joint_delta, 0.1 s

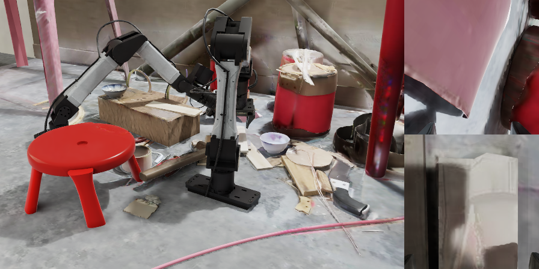R joints 20 101 65 -37 -3 -8, 349 -173 55, 26 15 -95, 48 -88 -1, 67. L joints -34 139 92 13 19 -81, 490 -84 33, 48 -71 -52, 33 -40 86, 44. Camera -866 -771 603, 78 48 -40, 52 -85 0

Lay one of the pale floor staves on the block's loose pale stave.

R494508495509501493499 L518359464391536588501
